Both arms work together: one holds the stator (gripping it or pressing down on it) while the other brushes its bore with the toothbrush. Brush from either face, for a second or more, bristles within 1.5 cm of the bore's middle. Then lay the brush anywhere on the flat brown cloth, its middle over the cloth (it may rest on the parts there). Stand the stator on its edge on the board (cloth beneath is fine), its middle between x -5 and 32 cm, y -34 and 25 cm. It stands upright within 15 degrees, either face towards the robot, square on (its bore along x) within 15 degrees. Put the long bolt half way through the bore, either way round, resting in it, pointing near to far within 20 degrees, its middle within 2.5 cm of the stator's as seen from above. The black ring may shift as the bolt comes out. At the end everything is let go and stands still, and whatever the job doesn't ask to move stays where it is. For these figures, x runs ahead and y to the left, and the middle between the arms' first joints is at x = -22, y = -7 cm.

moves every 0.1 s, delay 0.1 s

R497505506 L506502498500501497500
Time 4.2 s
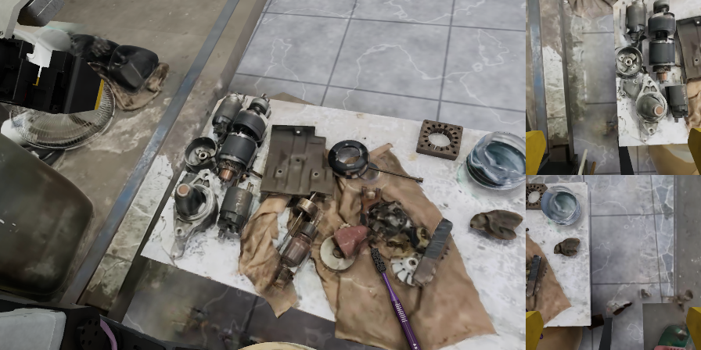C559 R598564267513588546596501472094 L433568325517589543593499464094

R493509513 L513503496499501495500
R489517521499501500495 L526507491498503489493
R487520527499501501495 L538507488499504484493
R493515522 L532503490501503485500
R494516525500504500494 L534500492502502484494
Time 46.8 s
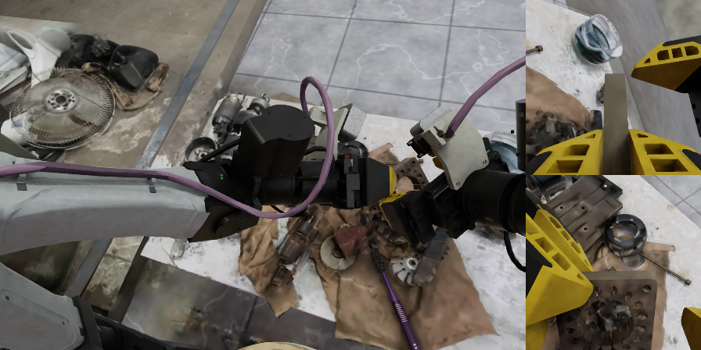C559 R535606306455570556579500562088 L532606305591537517541422453015

R505494493 L505487500500500494490
R510488483498501499500 L505489500501500495490
R515483472496501498500 L503492500501500496490
R512493460492504497491 L499495499503501499490
R506505451487506496491 L495498499505502502490
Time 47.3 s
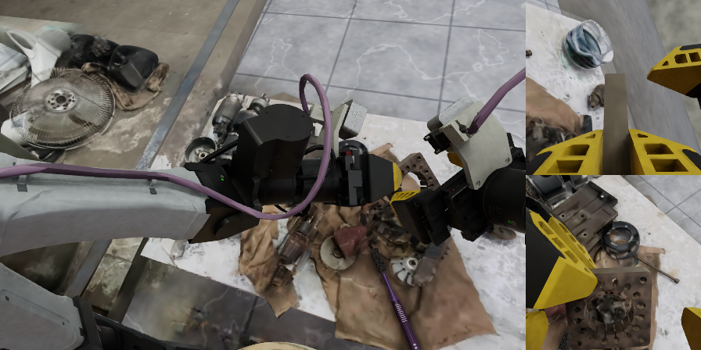C559 R538598303457567560580498560086 L533603305593533517537419454015

R502518450484508495495 L492500498506502504490
R500529448480510494489 L487500497510503506490
R500533448479512493489 L483500495512504508490
R501532447479514492494 L481501495514504509490
R503531447480515491490 L480503495514504511490
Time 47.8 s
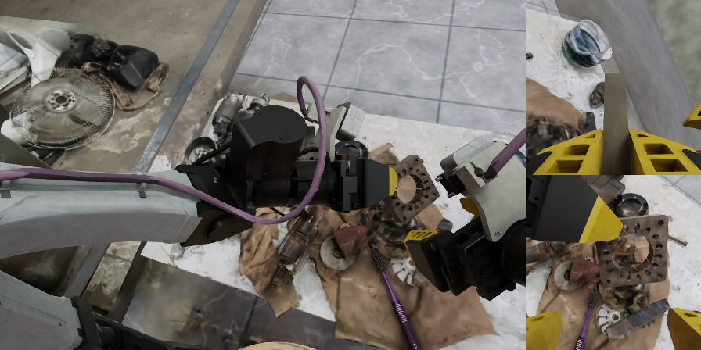C559 R537598287464574557585501553069 L531602303593533516537424446015

R504530446480516491490 L479506495515504512490
R506530447480516491494 L478508496515504513490
R507532450480516490490 L476510496516503513490
R508533456482516490490 L477510497515503513490
R509533462484515490494 L478511498514502513490
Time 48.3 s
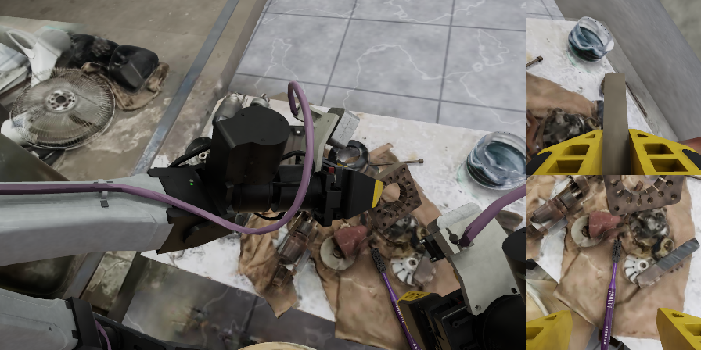C559 R533603269474584548591504541053 L525601300591538516538438432015

R511527472487512491500 L483510499511501511490
R511524483490509492493 L482510499511501511490
R510523491493507493493 L482510498511502511490
R508525493493504493500 L482509498511502511490
R505525495494502493500 L483508498510501511490
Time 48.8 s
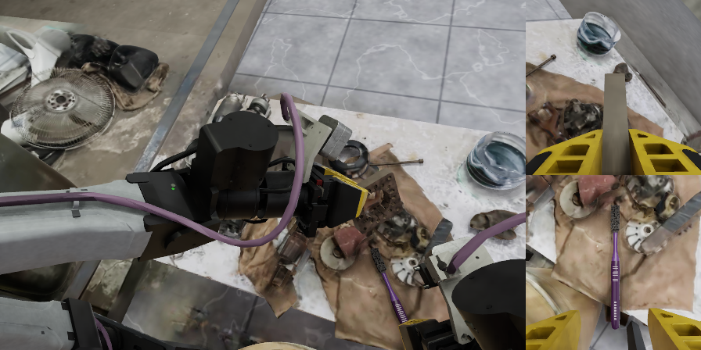C559 R534609263482589542595505531044 L521602298589542518539450423015

R504521497495501494500 L485508499508501510490
R503519498496501495500 L486509499508501509490
R504518499497501495500 L485511500507500509490
R504519499496500495500 L485511499507500510490
R504518499496500494500 L486509499507500509490
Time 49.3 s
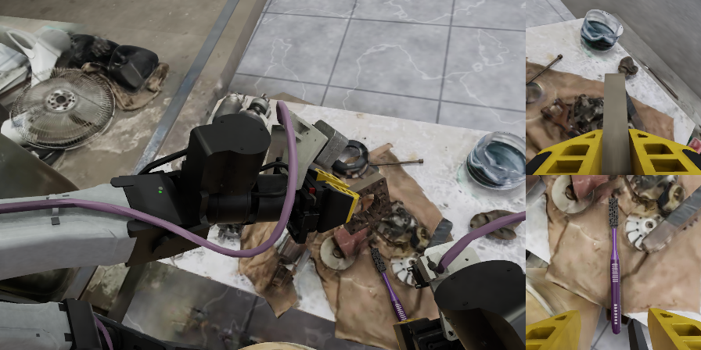C559 R533614264483589541596505529044 L518602297587545519539459418015

R504516498496500494500 L488507500505500508490
R505514497496500494500 L490507501504499507490
R506513495496500494500 L491508502502499506490
R507512494496500494500 L492508502502499506490
R507513494496500494500 L492508502501499505490
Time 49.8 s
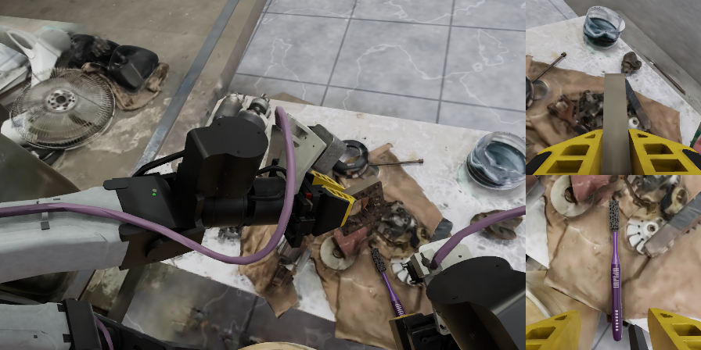C559 R533615265483589542596505529044 L517602296586547520539464416015

R507513494496500494500 L492508502501499505490
R506511494496499495500 L493507502501499505490
R504506495497499496500 L495505501501499503490
R503503496 L497502501
R502502497
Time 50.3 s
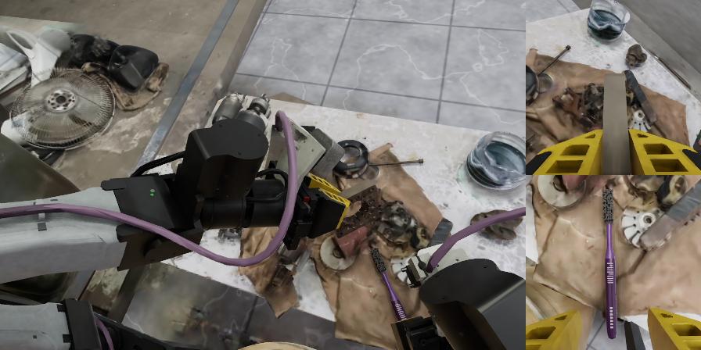C559 R534618264487591539596502528044 L515604296584550521541467415015

R501501498
hold
hold
hold
hold
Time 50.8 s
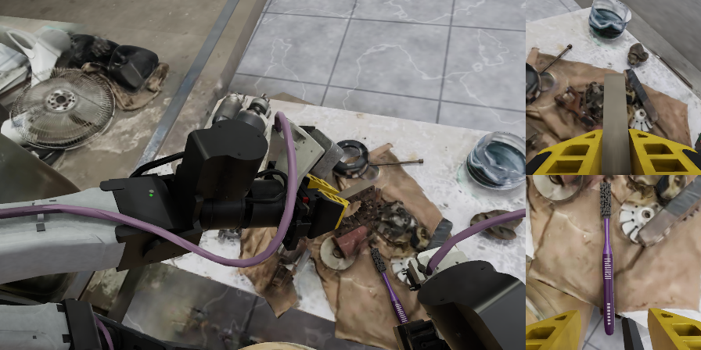C559 R535618263488592538596501529044 L515604296584550521541467415015

hold
R499504501
R498508501
R497521502500501501494
R495530503501501501493
R494533505502501502494
R492528508504502503500
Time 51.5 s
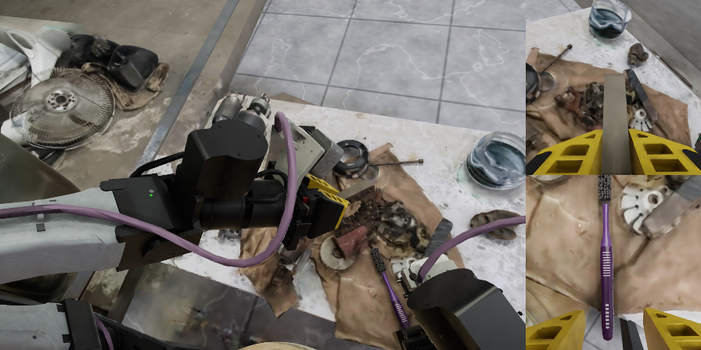C559 R535626261490593535595499530037 L515604296584550521541467415015

R491520512505502504500
R491512513506502504500
R493509511505502504500
R494508509505502503500
R496508507503502503500
